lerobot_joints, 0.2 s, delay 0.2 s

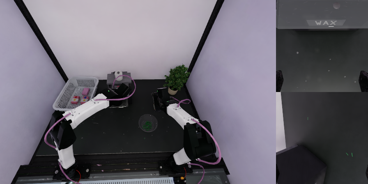R joints 11 88 57 -16 -3 88, 409 -216 135, 67 17 -72, -70 -18 -69, 91. L joints -44 109 100 -58 -23 -43, 370 44 176, 53 4 -84, 7 -100 0, 80. Camera -113 -54 847, 65 -4 -76, -4 -100 2
{"right_j1.pos": 11.3, "right_j2.pos": 87.8, "right_j3.pos": 57.3, "right_j4.pos": -15.8, "right_j5.pos": -2.7, "right_j6.pos": 88.1, "right_grip.pos": 99, "left_j1.pos": -44.0, "left_j2.pos": 109.2, "left_j3.pos": 100.1, "left_j4.pos": -57.7, "left_j5.pos": -23.5, "left_j6.pos": -42.7, "left_grip.pos": 87}

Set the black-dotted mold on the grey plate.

{"done": true}
